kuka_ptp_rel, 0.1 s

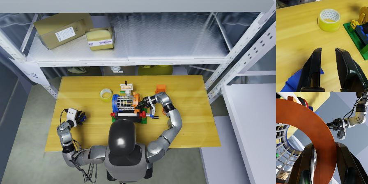R joints -85 -56 53 24 -109 -52 -76, 282 -44 218, -24 90 -37, -72 9 69, 25. L joints -1 54 52 -25 -31 66 -57, 255 298 176, 79 -35 -51, -38 -92 4, 19. Camera -82 -38 1116, 46 -2 -89, 0 -100 2

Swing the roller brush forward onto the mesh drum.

R: PTP_REL {A1 -0.13, A2 -0.11, A3 2.30, A4 0.20, A5 1.37, A6 1.57, A7 0.11}
R: GRIP(0.0)
L: GRIP(19.2)
